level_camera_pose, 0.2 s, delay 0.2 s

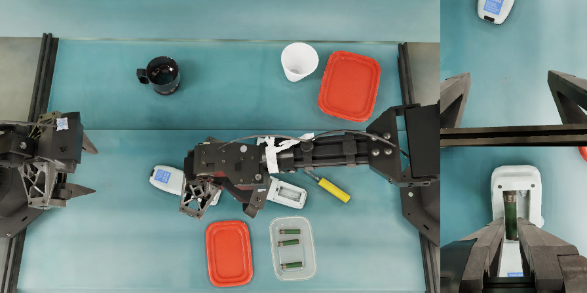R -38 799 155, -6 100 1, -34 -1 -94, 11. L -230 678 159, 46 89 1, 2 0 -100, 66. Camera 835, 0 96 29, 100 0 0
R491700289494600501466499406011 L442670290546589501502500400066

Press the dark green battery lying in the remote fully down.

R491699289494600501466499406024 L442670290547589501502500400067
